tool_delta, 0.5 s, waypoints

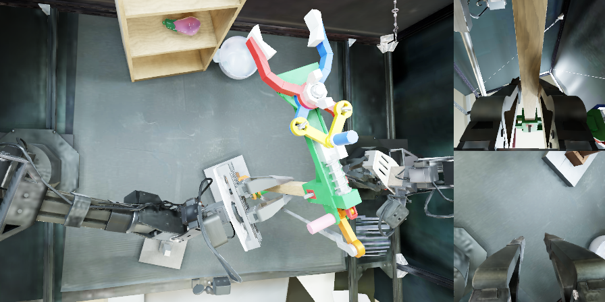R 468 631 -5, -39 92 -4, -83 -33 46, 21. L 231 465 -25, 81 -50 32, -37 1 93, 14. Camera 850, 25 96 7, 97 -26 0

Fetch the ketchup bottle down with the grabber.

R500500500 L495498507500501501486
